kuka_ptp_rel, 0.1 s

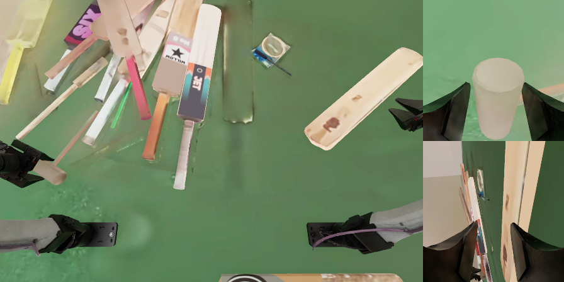R joints -50 122 71 11 -62 47, 409 -634 91, 91 30 -30, -25 -19 -95, 43. L joints 46 93 51 -37 8 -17, 208 572 21, 22 4 -97, 87 -47 18, 67. Camera 61 3 731, 33 0 -95, 0 -100 0

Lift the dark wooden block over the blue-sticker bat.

R: PTP_REL {A1 -0.04, A2 0.04, A3 0.07, A4 -0.42, A5 0.33, A6 -0.33}
R: GRIP(43.3)
L: GRIP(63.4)
